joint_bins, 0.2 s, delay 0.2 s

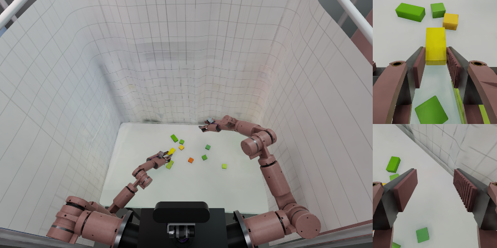R joints -148 -97 108 -67 46 -11 121, 642 -119 168, 51 49 -71, 70 -71 1, 47. L joints -89 -111 122 -101 19 55 -9, 494 110 38, 62 -44 -65, -58 -82 0, 27. Camera -132 -23 1340, 55 1 -83, 0 -100 -1

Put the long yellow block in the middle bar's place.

128 128 128 128 128 128 128 149 128 128 128 129 128 127 128 50
